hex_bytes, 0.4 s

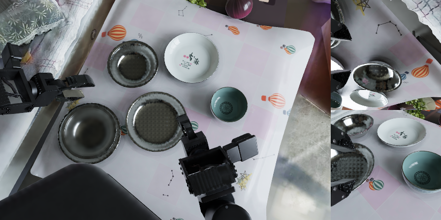R 51 801 164, -16 79 59, 27 61 -74, 25. L -228 804 279, 61 74 30, 66 -68 33, 23. Camera 902, 0 97 26, 100 0 0

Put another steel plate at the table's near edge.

6E293E73D7CE75676FB1B8F88B892B7C080E801B87
